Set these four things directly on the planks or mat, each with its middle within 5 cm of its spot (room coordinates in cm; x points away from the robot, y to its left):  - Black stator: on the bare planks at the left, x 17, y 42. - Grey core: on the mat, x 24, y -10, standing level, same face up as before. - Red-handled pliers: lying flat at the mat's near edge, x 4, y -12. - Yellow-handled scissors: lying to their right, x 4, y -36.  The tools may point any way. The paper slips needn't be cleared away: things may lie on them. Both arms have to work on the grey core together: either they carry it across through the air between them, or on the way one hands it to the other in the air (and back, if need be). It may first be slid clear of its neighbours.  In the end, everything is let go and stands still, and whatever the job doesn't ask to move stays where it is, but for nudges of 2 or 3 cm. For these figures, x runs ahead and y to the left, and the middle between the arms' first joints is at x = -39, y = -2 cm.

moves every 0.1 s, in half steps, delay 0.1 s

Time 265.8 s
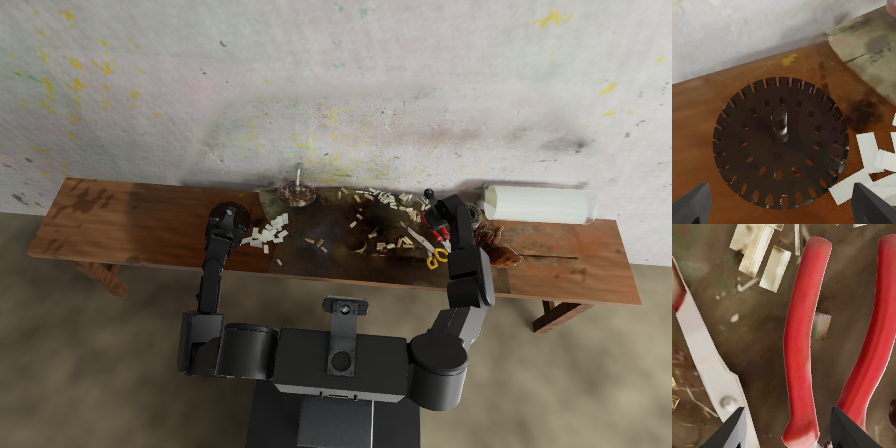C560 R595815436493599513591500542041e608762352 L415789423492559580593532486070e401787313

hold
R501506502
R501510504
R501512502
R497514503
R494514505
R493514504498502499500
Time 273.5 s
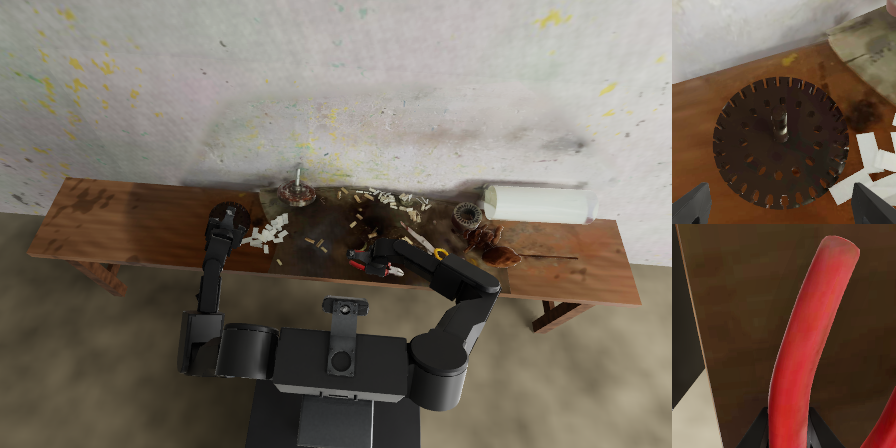C560 R537828394487599503517499599018e608756356 L415789423492559580593532486070e401787313

R481504501
R482502503
R483502501
R483502501
R483500501
R483502501
R483502501
R483502501
R483502501
R483502501499498502524
R483502501499498502524
R483502501499498502521
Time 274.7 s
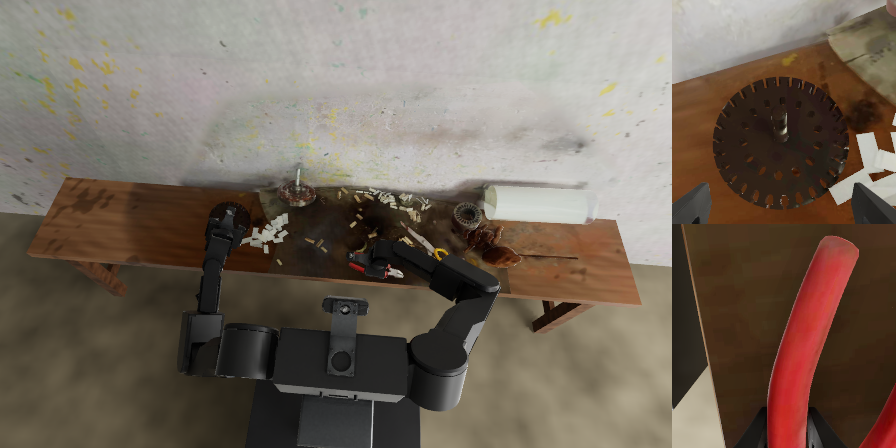C560 R537828396486599504517498599036e607756356 L415789423492559580593532486070e401787313

R481502494499498502505
R481502493
R481502493
R481500493
R481482493
R481462493
R490430499499500504500
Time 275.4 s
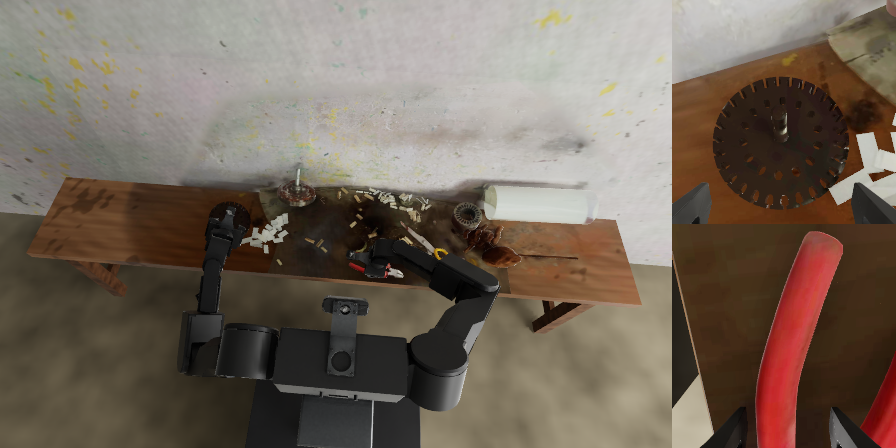C560 R537827395488599503518499598041e608755356 L415789423492559580593532486070e401787313

R496402505503502505500
R527420522505512504513
R545452525501518502513e533458493
R549478518498518499508e527464493
R557484527501520498500
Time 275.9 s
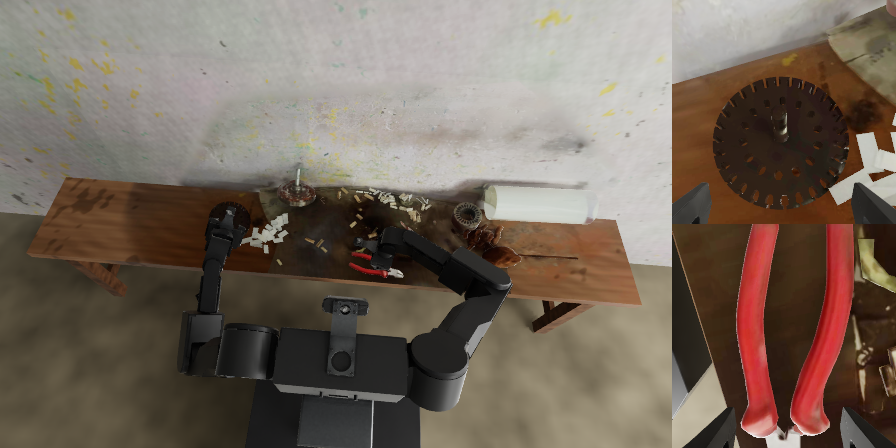C560 R545813400489599505530499595053e614748355 L415789423492559580593532486070e401787313

R558492529498524499500
R561498528496524499500
R561494532498526499500
R565490535499526498500e518470495
R561490534499524498500e515468498
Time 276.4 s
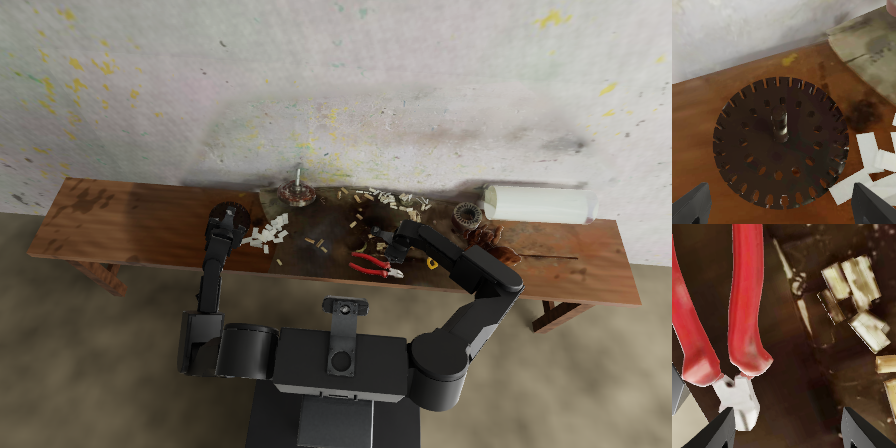C560 R559812407490599504548501588053e618743353 L415789423492559580593532486070e401787313

R567490536499524496500
R564496531496526499500
R561498528496526499500
R565494533499526498500
R565490535500526500500
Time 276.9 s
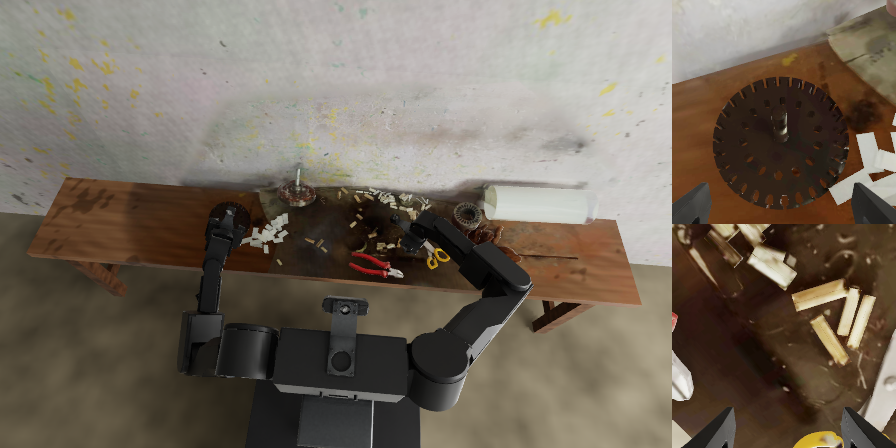C560 R574812414494600504564500576053e621739352 L415789423492559580593532486070e401787313

R561490534498526499500
R556496529498524499500e500480506
R543502525500518500500e497482510
R539506517499514498500
R530508513498512499500
